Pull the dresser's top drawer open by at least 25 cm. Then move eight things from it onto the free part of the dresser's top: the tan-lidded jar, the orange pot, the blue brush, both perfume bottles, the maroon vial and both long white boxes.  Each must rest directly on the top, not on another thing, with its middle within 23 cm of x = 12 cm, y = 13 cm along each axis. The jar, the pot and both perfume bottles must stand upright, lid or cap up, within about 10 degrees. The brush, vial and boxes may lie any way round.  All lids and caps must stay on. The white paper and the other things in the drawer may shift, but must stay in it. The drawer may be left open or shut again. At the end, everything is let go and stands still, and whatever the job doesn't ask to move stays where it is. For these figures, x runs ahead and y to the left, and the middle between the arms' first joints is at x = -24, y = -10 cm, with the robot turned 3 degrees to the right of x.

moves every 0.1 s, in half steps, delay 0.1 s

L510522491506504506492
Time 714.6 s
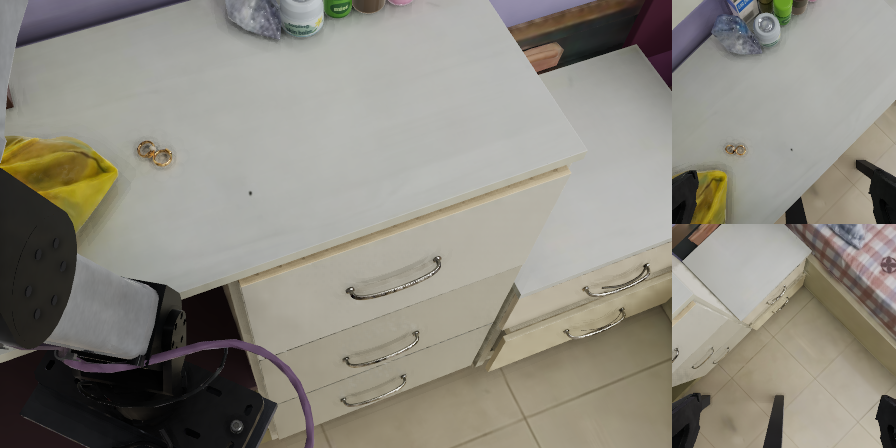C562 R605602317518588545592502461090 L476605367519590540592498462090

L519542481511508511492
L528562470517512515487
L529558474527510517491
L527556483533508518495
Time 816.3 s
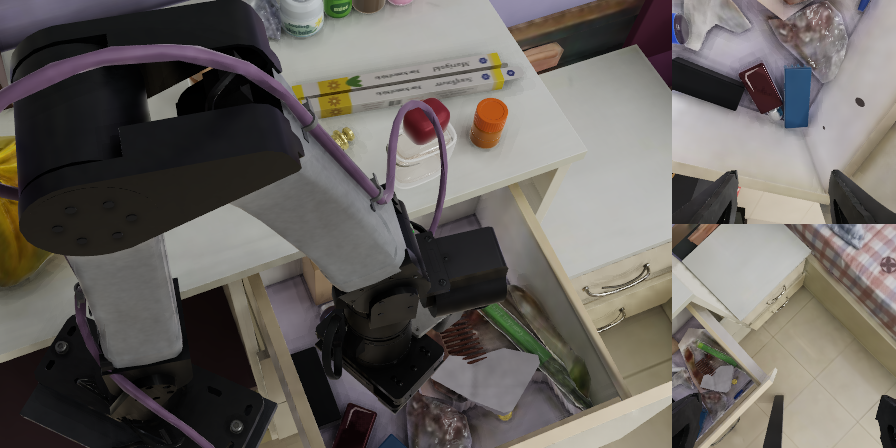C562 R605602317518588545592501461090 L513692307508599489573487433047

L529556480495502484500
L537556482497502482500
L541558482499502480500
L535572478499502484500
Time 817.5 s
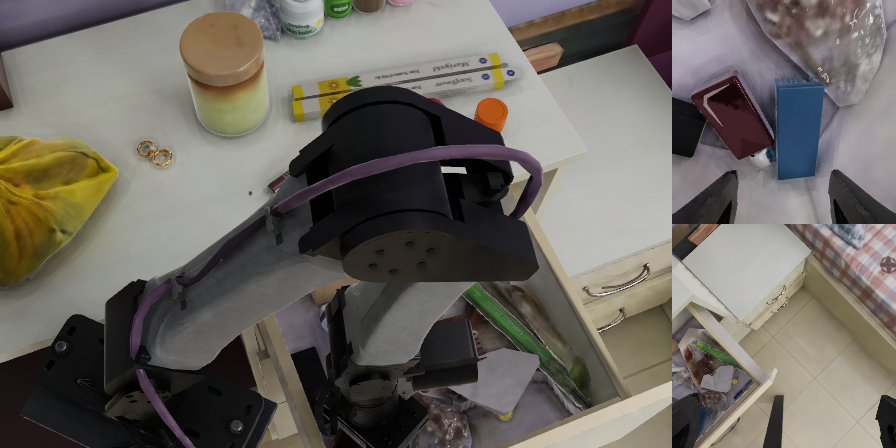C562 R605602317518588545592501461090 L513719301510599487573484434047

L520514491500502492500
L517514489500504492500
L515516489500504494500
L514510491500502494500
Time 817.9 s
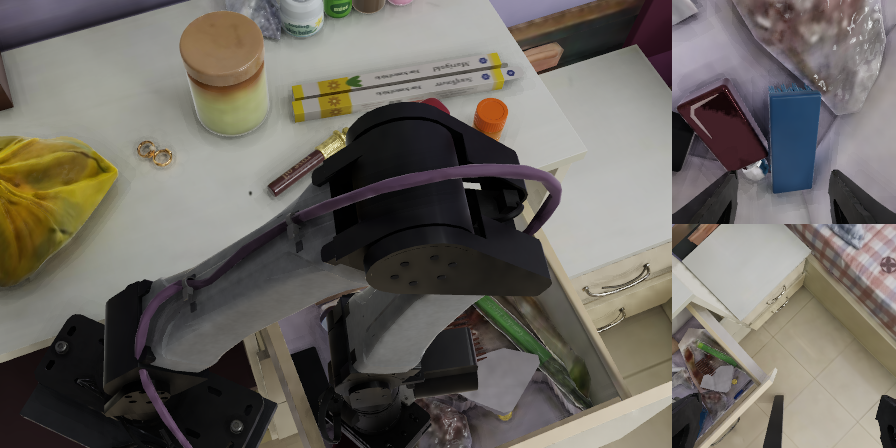C562 R605602317518588545592501461090 L513722300511599487573483434047

L516504493500502494500
L514500495500502494500
L514498495500504494500
L512498495500504494500
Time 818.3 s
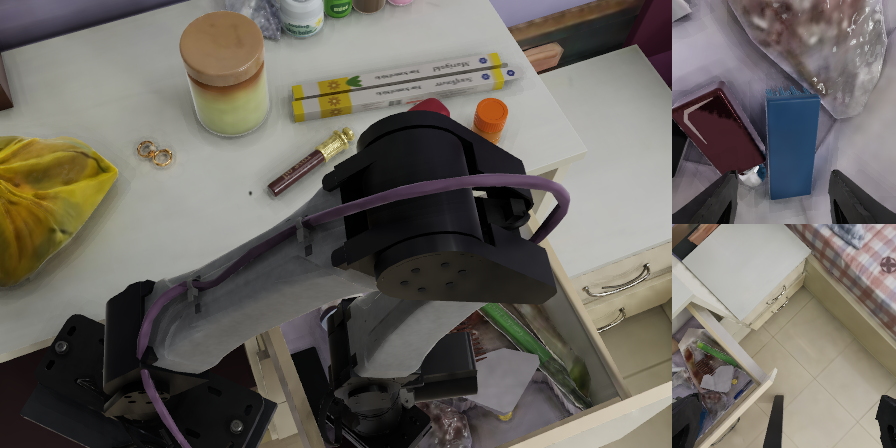C562 R605602317518588545592501461090 L514722300512598487573483434047

L510498493
L508500496
L504500496
hold
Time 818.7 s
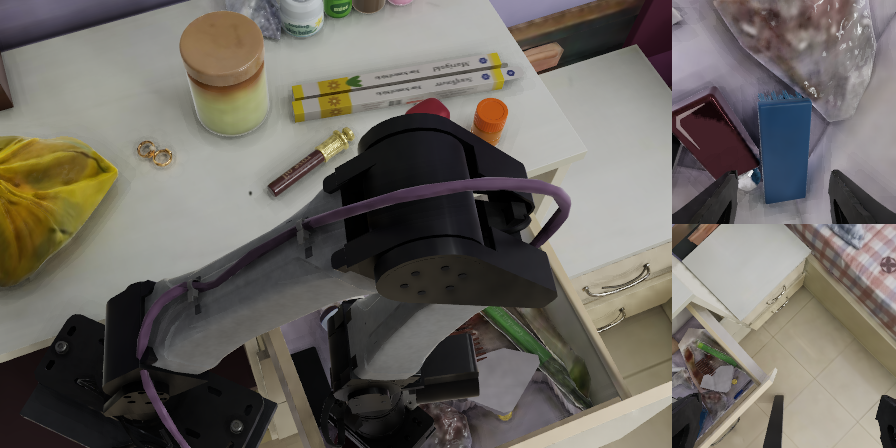C562 R605602317518588545592501461090 L515722300514598487572481434047

hold
hold
hold
L506516498
L512532497
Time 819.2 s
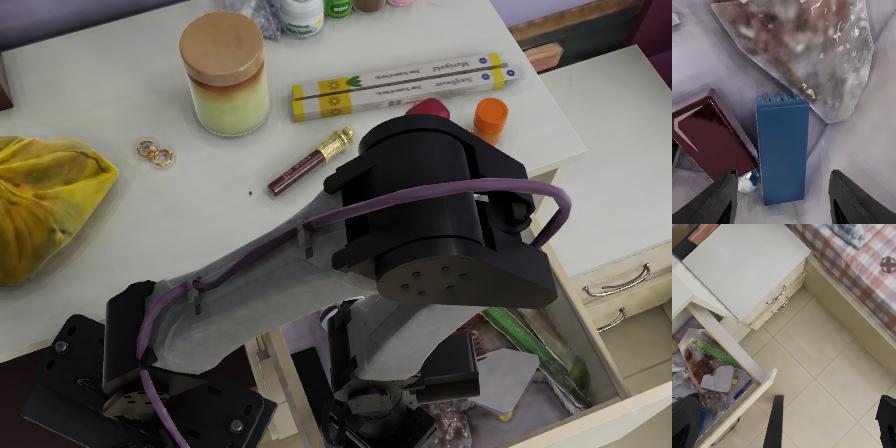C562 R605602317518588545592501461090 L515723300514598487572481433047

L514550497
L516556497498500500500
L514550497
L514544497
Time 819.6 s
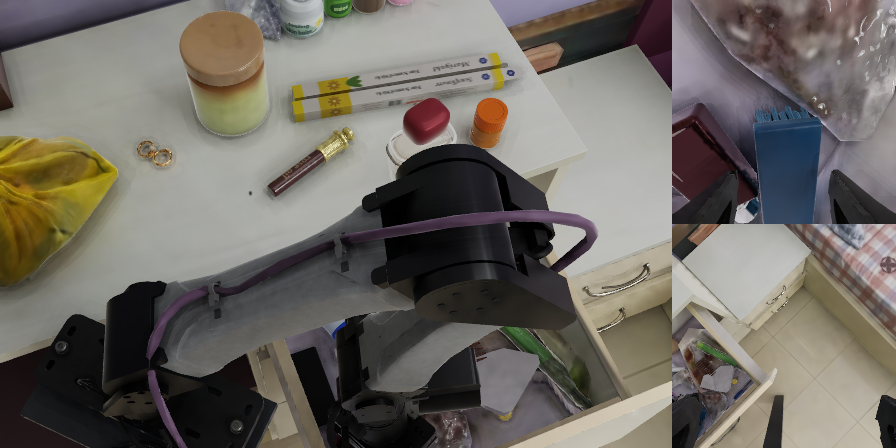C562 R605602317518588545592501461090 L517732299512598487572482433047

L514530497
L508522498
L504514498
L502510498
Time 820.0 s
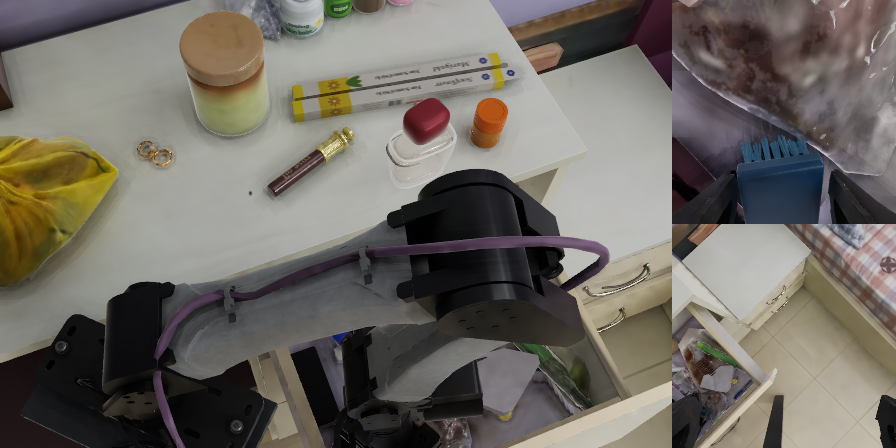C562 R605602317518588545592501461090 L519736299514598486571480433047

L498506500
hold
L496502500
hold
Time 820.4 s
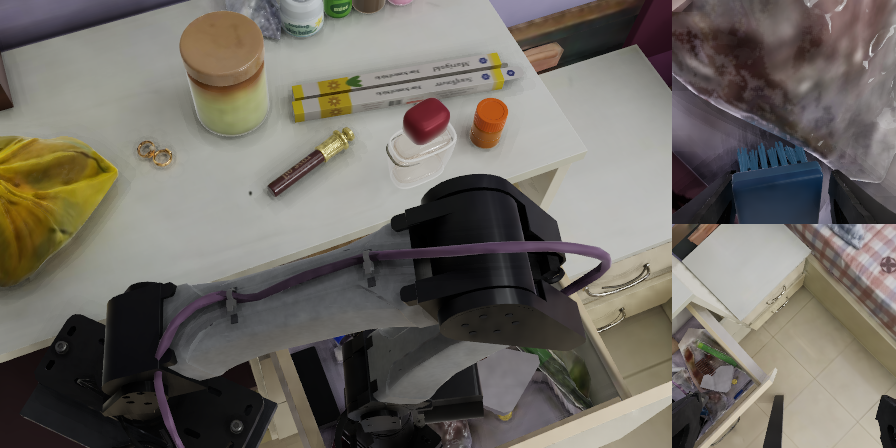C562 R605602317518588545592501461090 L519737299515598486571480432047

L496502500500498502495
L496502500500498502495
L496500500500498502492
L498500500500500500492
L500498502500500500492
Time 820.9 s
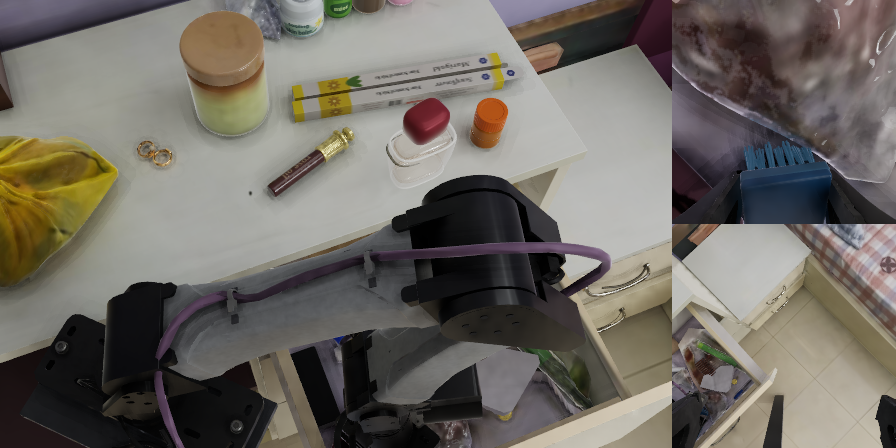C562 R605602317518588545592501461090 L519737299514598486572480433041

L500498502500500500495
L500498500500500500495
L500488500500500500506
L502476502
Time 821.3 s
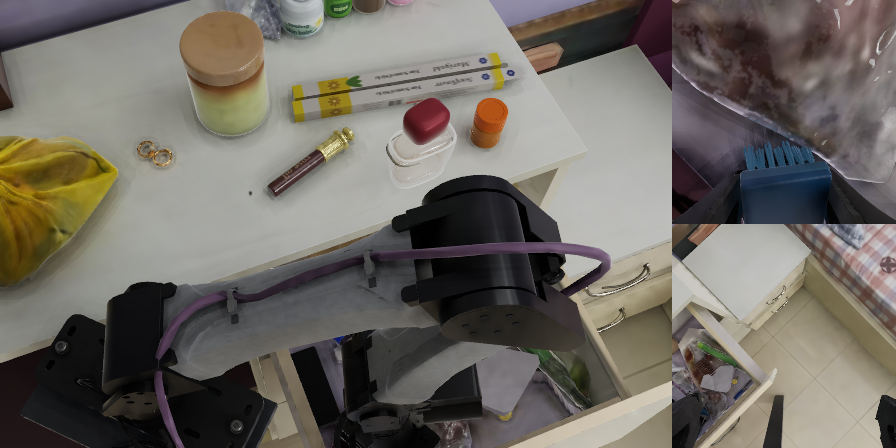C562 R605602317518588545592501461090 L519737299514598486572480433041

L504450504
L506426506500502498500
L511394511500510498500
L513376517500518500500
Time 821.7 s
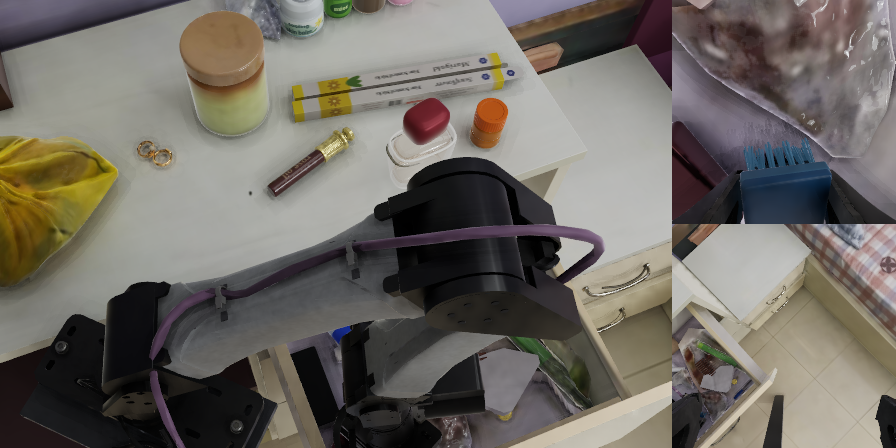C562 R605602317518588545592501461090 L519728299515598487571480432041

L513364525500522500500
L505362526500526502500
L491366524498530508500
L481370521499532512500
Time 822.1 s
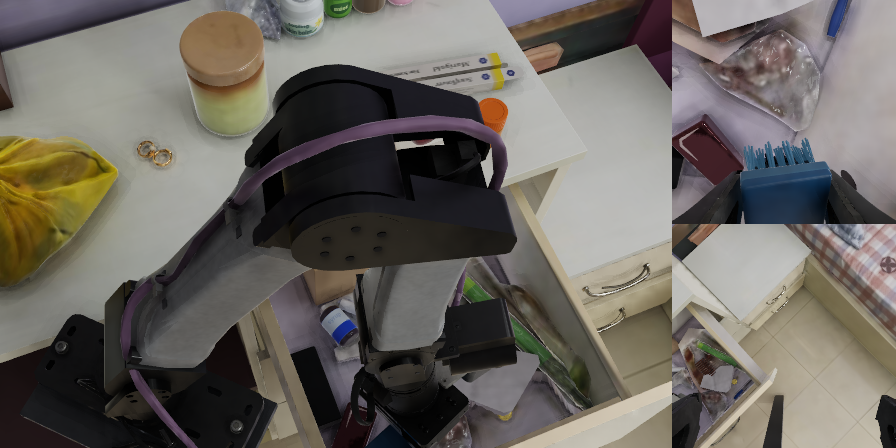C562 R605602317518588545592501461090 L524706304519597487564478426041

L479370521497532514500
L481366521497532512500
L471364528497532512500
L460366532497534510500
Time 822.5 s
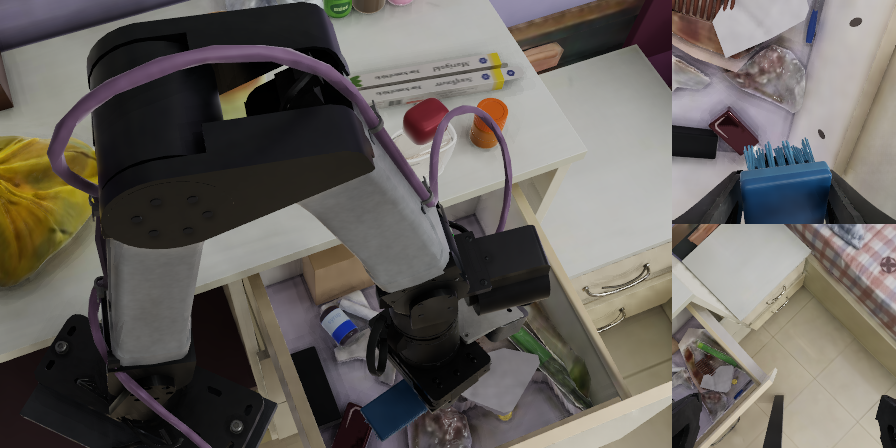C562 R605602317518588545592501461090 L526685309516598486555480419041

L457408520497526510500
L462450504495520510500
L472482491495514510500
L486488493496510504500
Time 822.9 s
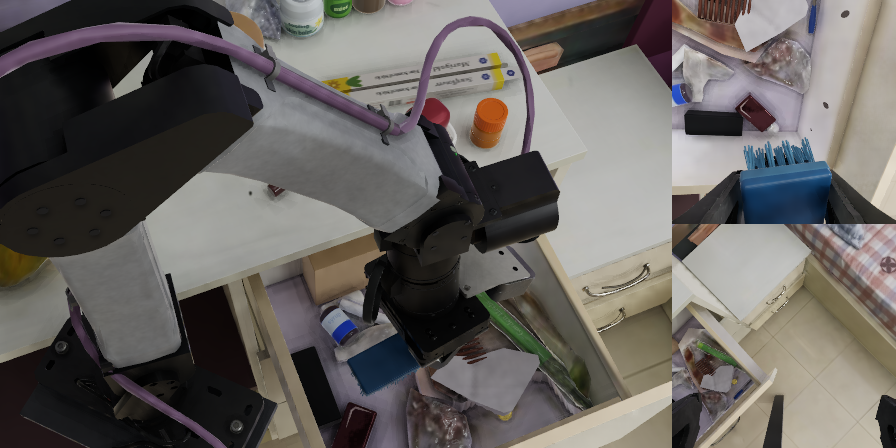C562 R605602317518588545592501461090 L521675312509598484549482415041

L500488496498508498500
L506486498498506496500
L508488500
L510488501
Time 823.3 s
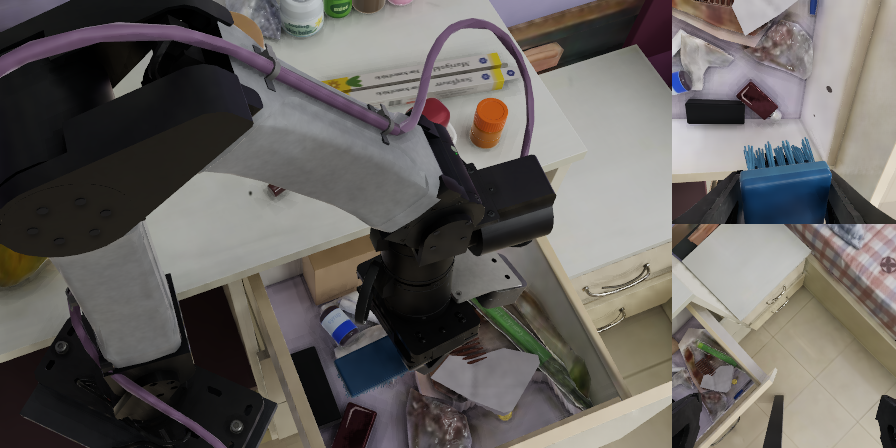C562 R605602317518588545592501461090 L520675312507598483547481413041

L508490504
L506492504
L504496502
hold
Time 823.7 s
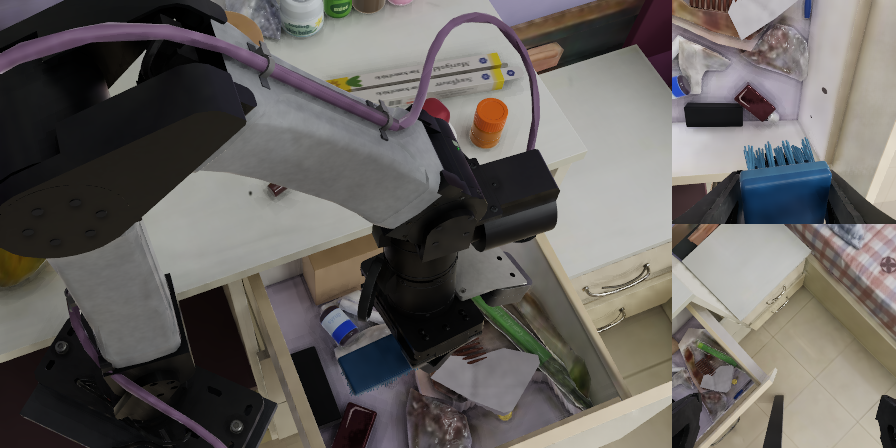C562 R605602317518588545592501461090 L521674312509598483546480413041

hold
hold
L481498515
L462494530500502500500
L438492543
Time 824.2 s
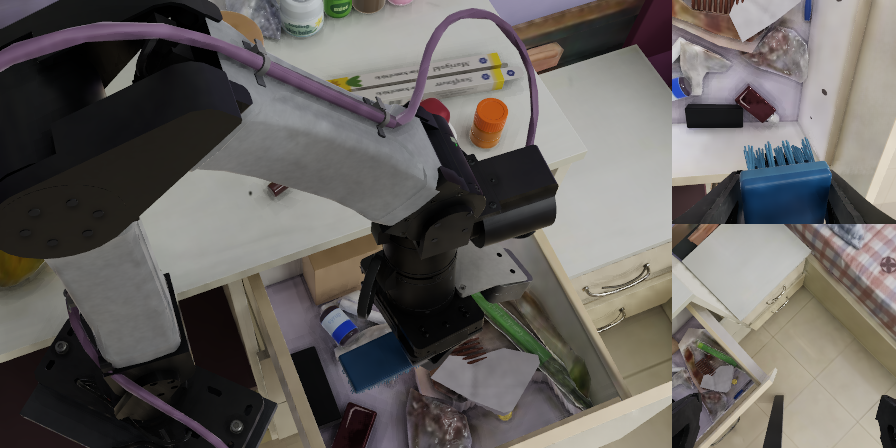C562 R605602317518588545592501461090 L520672314511598483547480414041

L418494542500508504500
L408498539498512506500
L431502520498514508500
L433502520496516508500
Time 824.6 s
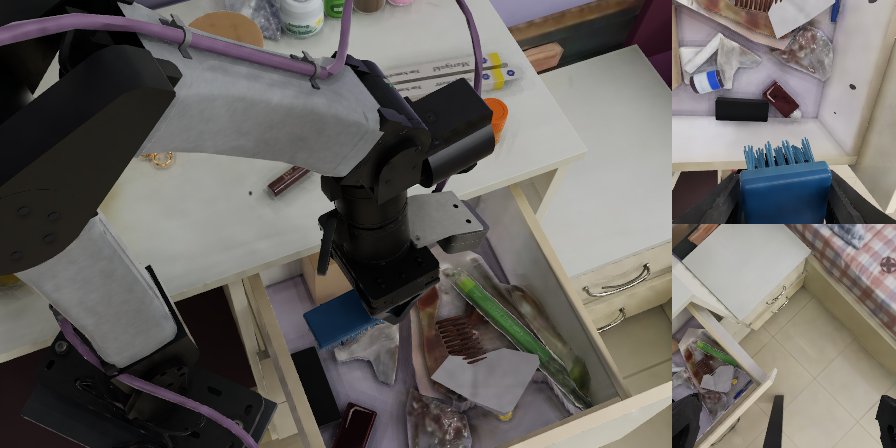C562 R605602317518588545592501461090 L510670324513598485548481415041

L429502522496518508500
L414500535498514506500
L433502520498514506500
L433502516498516506500
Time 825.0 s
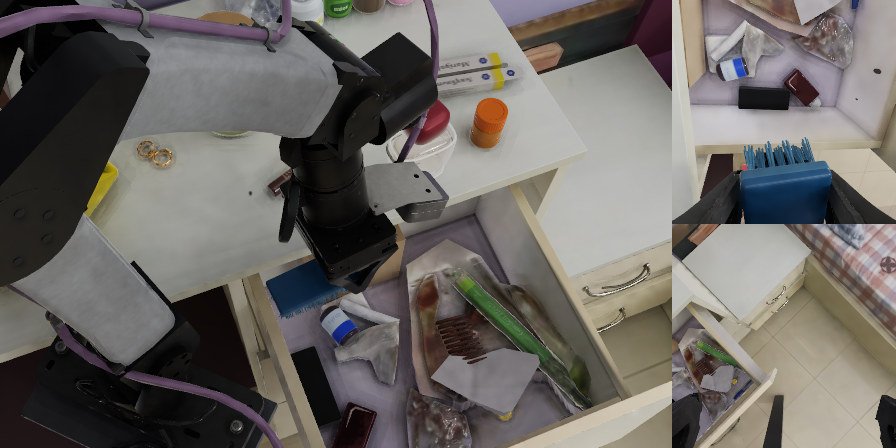C562 R605602317518588545592501461090 L501668331513598485547481414041

L427502520496518508500
L414500533496514508500
L435500519496514508500
L439500521498518506500
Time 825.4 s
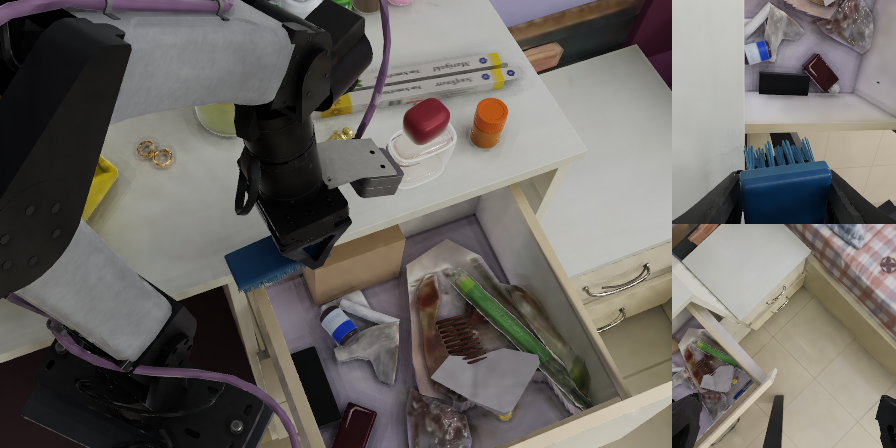C562 R605602317518588545592501461090 L490668336511598484546481413041

L437500529498520506500
L428502540498516506500
L443504527496516506500
L455518514494516506500
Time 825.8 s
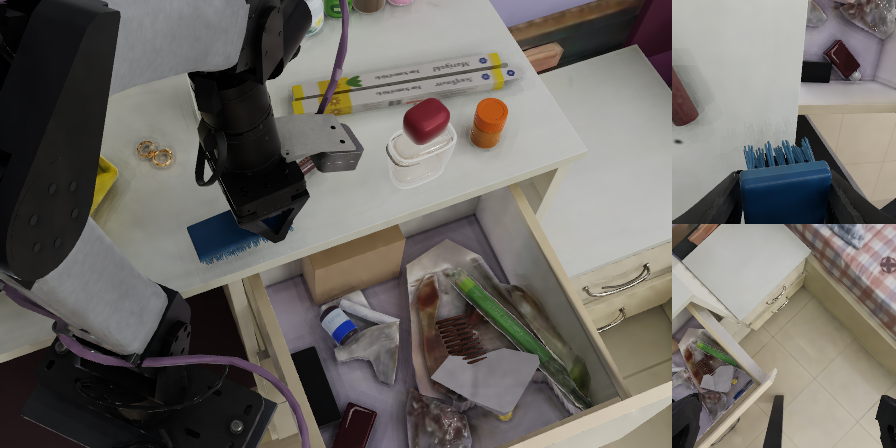C562 R605602317518588545592501461090 L482667343511598486543483411041

L460526506492514506500
L462530508494510506500
L470526510496508504500
L482528507498508504500
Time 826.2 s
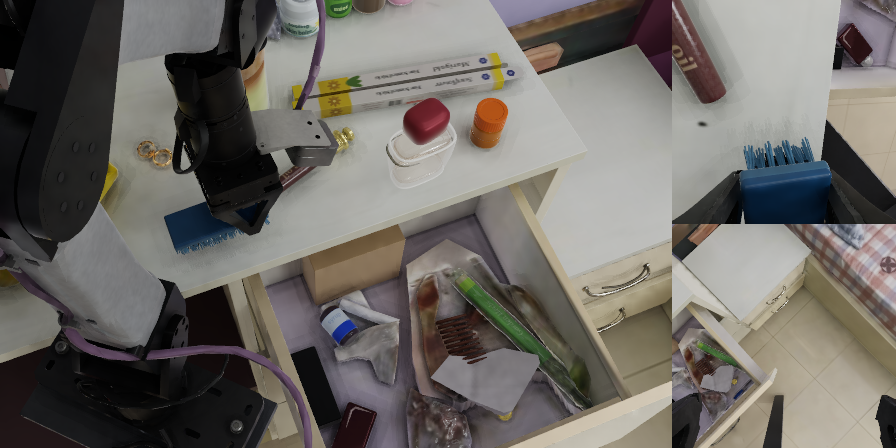C562 R605602317518588545592501461090 L477669345510598484540481410041

L488530501496508504500
L492532496496506504500
L492534492496504504500
L491532488496502504500
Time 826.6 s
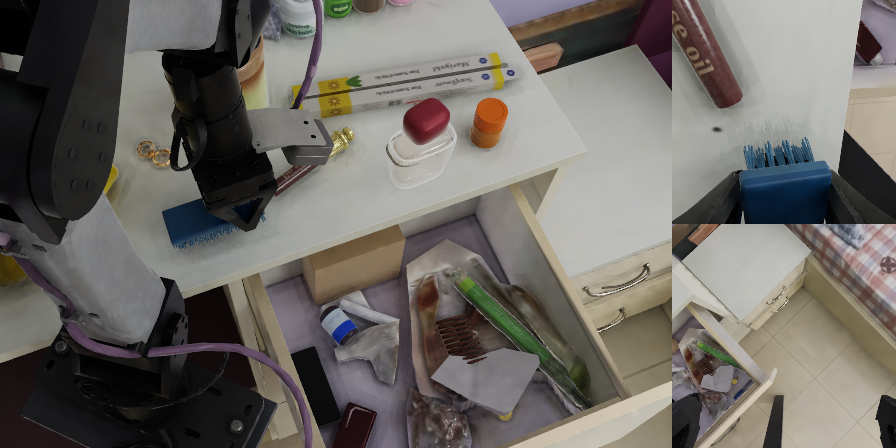C562 R605602317518588545592501461090 L477671347510598485538482409041

L491530486494502504500
L491528488494502504500
L491526488494502504500
L491526486494502506500
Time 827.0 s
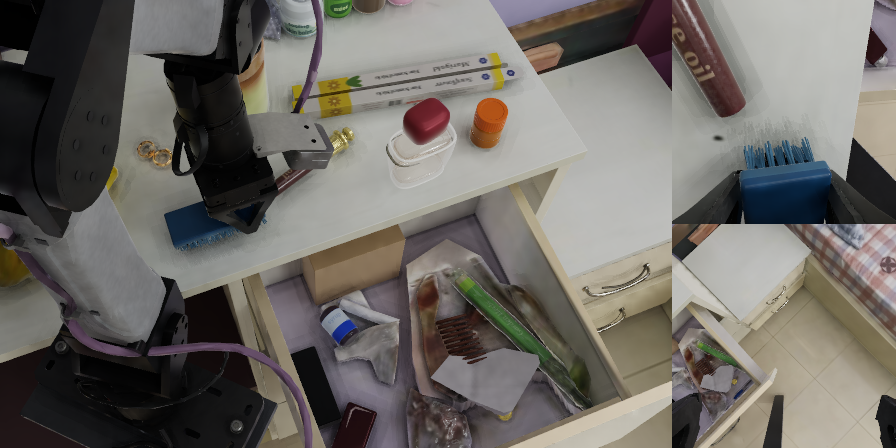C562 R605602317518588545592501461090 L477673347510598486537483409041

L491522484492502506500
L491520482492502506500
L491518482492502504500
L491516482492502504500
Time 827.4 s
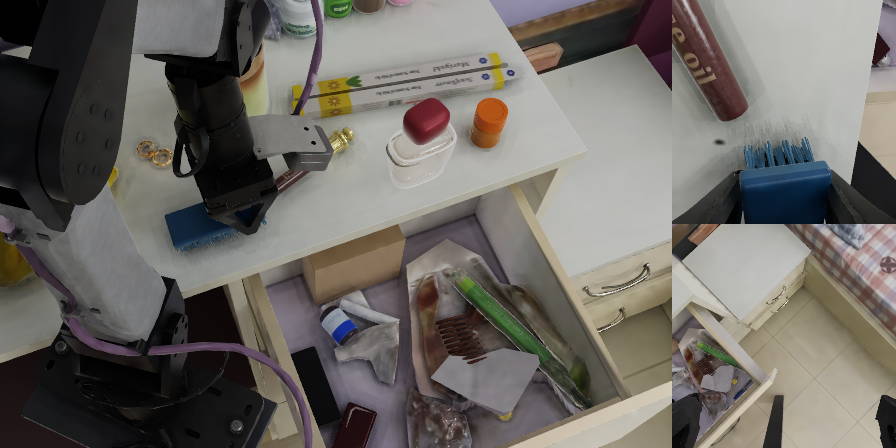C562 R605602317518588545592501461090 L477674347510598486537483409041

L491516482492502504515
L493514484494500504515
L495508490496500504510
L498504496
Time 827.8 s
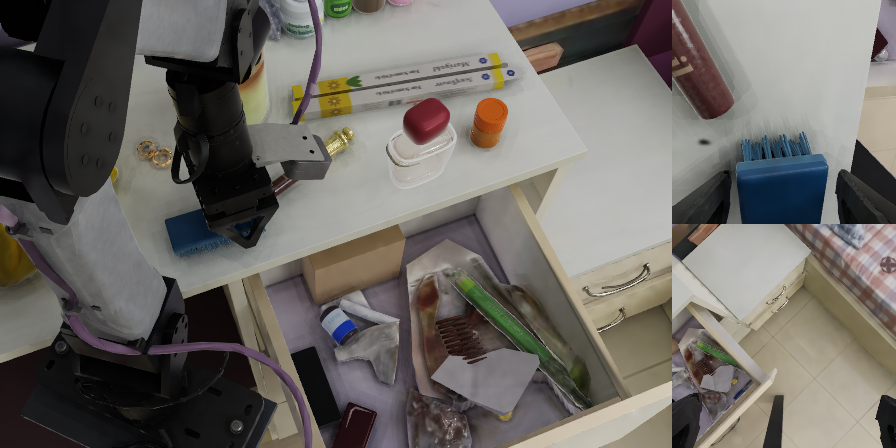C562 R605602317518588545592501461090 L476676345508598483537481409055

hold
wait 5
L500474502
L500446502
L508402496504488500500
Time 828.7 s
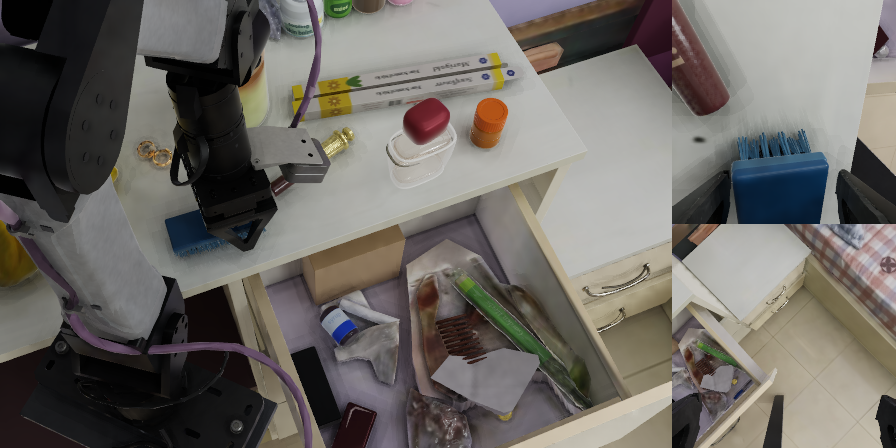C562 R605602317518588545592501461090 L475675345507598481537480409055

L516368491508476502500
L534406464504470502500
L547462439498468504500
L556512421492466504500
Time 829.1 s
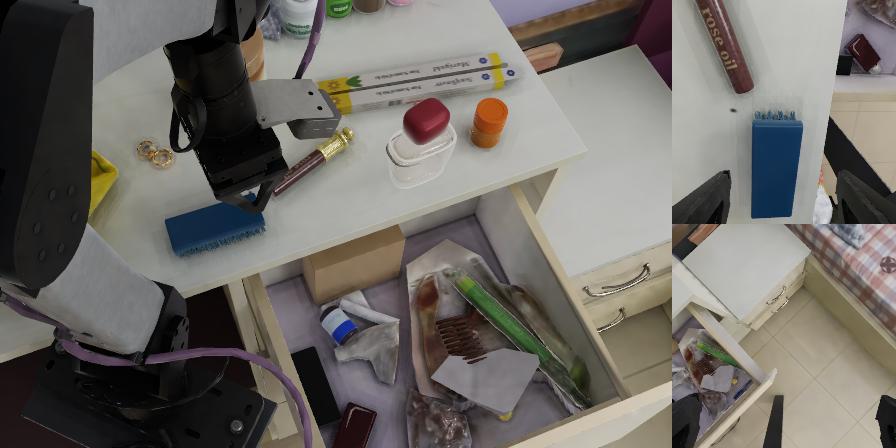C562 R605602317518588545592501461090 L481660345508599491545488411055

L539520438492470502500
L540526460502468500500
L549534473508466498500
L560546467510466497500
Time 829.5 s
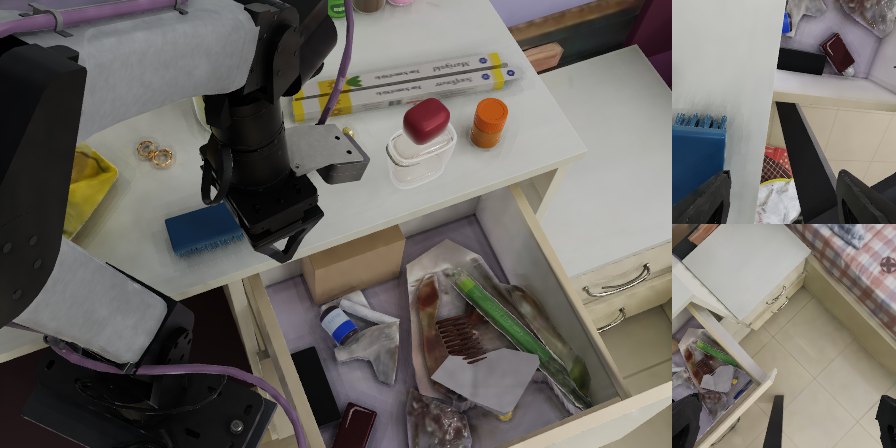C562 R605602317518588545592501461090 L487666333505599487555486417055

L551536479510470495500
L551536485512466495500
L555542485512464495500
L561552473510466497500
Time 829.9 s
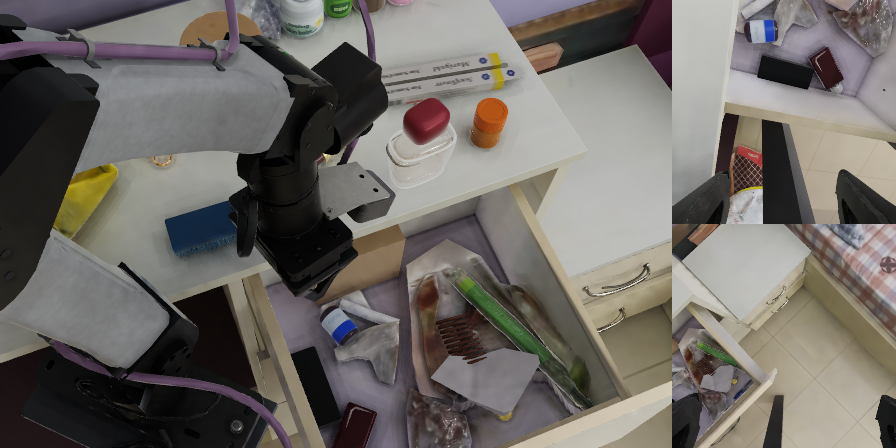C562 R605602317518588545592501461090 L494672327506599490563489423055

L549542481510470497500
L550546489512466495500
L552552489514464495500
L555564481512464497500
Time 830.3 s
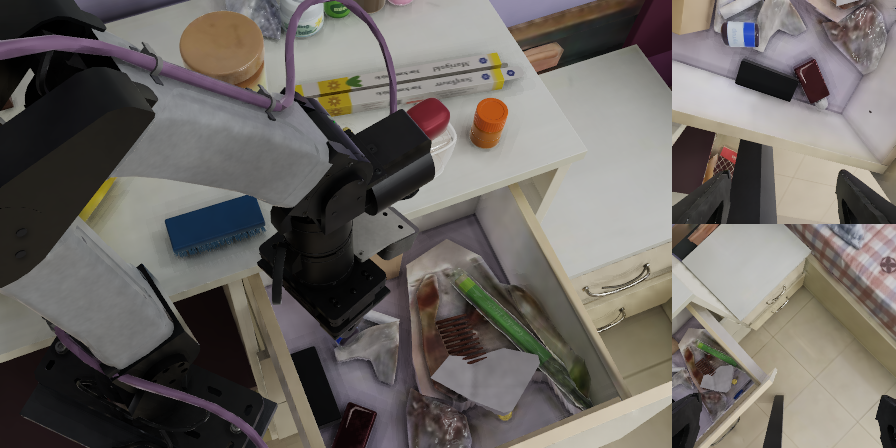C562 R605602317518588545592501461090 L500681321504600492571491430055

L547548487512470495500
L548552497514468491500
L546560502514466491500
L542576496514466495500
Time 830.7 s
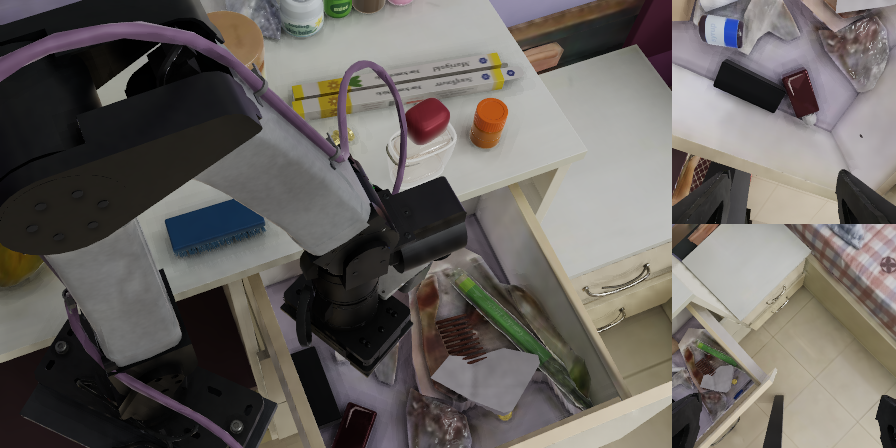C562 R605602317518588545592501461090 L505691316503600495579495439055

L536558498512472493500
L536558506514472491500
L535564512513470489500
L527578511514470493500
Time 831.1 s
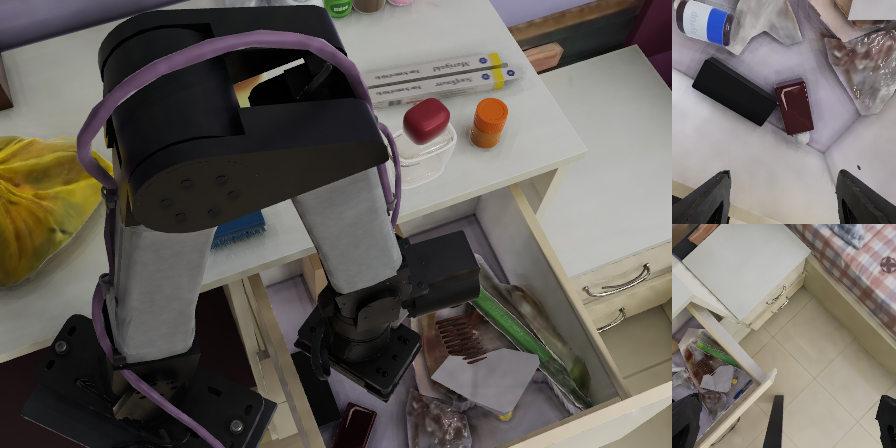C562 R605602317518588545592501461090 L507702314501600498586498449055

L525562511512476493500
L531550514513480489500
L535542518513484487500
L531540516511486489500
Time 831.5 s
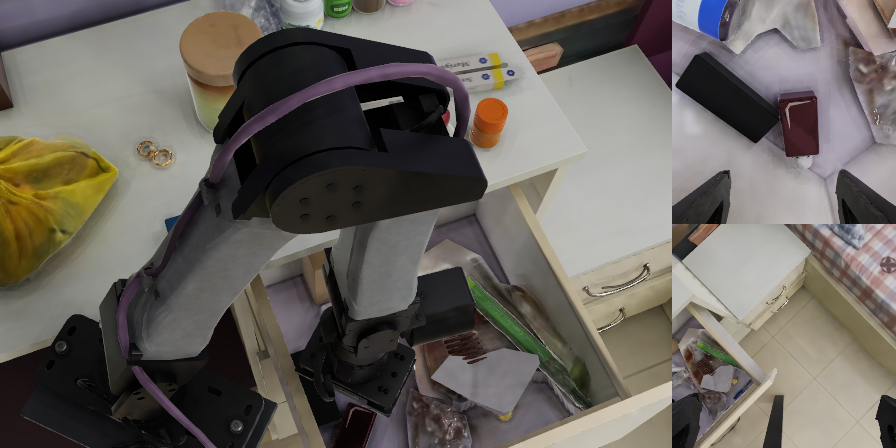C562 R605602317518588545592501461090 L507712314500600501591501458055

L521536515510488491500
L519528513508490494500
L517522511508492494500
L515520509508494496500
